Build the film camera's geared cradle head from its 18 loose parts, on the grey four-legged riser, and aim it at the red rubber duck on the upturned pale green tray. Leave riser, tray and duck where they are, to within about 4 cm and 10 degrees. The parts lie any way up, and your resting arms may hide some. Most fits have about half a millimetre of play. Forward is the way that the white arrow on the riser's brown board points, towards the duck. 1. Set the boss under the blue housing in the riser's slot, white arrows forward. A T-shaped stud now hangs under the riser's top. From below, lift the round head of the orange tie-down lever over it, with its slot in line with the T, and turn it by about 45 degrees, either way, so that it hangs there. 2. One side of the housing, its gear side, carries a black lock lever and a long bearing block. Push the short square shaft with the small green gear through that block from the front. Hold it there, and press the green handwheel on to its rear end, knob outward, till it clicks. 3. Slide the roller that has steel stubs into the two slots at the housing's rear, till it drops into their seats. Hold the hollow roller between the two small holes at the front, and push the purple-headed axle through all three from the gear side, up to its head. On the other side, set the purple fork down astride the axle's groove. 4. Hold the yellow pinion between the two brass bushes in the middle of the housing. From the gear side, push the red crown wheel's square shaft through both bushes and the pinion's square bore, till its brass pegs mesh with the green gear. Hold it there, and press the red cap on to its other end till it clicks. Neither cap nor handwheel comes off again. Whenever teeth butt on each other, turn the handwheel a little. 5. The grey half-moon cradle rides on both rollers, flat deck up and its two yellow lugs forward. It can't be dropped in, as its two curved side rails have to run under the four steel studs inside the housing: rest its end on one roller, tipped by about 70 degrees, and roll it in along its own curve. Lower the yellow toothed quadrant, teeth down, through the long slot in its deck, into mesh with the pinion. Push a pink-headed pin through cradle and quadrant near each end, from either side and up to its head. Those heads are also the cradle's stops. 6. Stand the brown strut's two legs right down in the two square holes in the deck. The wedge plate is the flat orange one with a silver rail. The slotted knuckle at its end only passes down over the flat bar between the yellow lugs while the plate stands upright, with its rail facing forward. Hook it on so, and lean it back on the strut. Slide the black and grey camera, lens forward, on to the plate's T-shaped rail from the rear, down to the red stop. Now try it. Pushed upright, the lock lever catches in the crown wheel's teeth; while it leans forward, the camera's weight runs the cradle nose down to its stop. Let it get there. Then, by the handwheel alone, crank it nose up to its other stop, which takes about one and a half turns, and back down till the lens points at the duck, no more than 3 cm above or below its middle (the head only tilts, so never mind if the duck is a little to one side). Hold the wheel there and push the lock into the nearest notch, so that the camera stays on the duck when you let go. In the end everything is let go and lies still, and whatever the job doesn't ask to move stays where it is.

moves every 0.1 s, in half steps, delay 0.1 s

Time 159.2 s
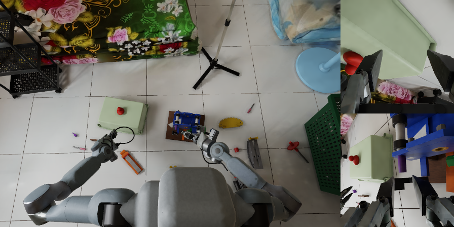C571 R519831337438561550567574494025e627763237 L402850339484579559419524446058e383732236

L373530478496476520500
L373530478496474520500
L375528480496476520500e514532495
L373526484498476520500
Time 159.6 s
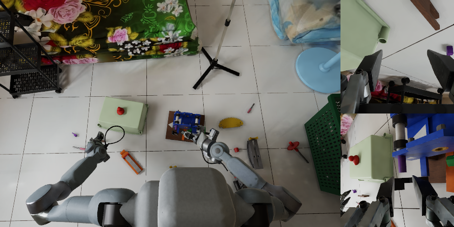C571 R519831337438561550567574494025e627763237 L380855335466577554426513434058e384735236

L371530478498474520500
L383528481496478520500
L397522488497480516500
L430524501499488510500
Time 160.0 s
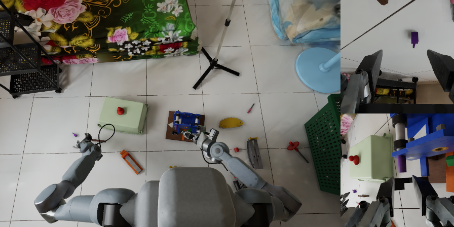C571 R519831337438561550567574494025e627763237 L357860332448572546437503423058e388743237

L457528509500496504500
L482520505
L488506499
hold
